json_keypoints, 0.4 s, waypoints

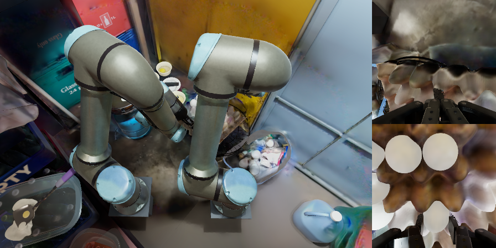R 462 -121 245, -24 24 -94, -71 -70 0, 40. L 361 -51 252, -10 -48 -87, 71 58 -40, 0. Camera -165 -46 1232, 48 3 -88, 2 -100 -2
{"right": {"points": [490.2, -150.3, 357.4, 483.0, -100.3, 244.5, 440.1, -142.4, 244.6]}, "left": {"points": [373.3, 7.2, 356.4, 368.0, -45.0, 248.0, 353.8, -56.6, 256.1]}}

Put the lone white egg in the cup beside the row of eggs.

{"right": {"points": [489.5, -151.9, 350.3, 482.0, -100.6, 238.0, 439.3, -142.5, 237.7]}, "left": {"points": [373.4, 7.1, 357.2, 368.0, -45.1, 248.8, 353.7, -56.6, 256.9]}}
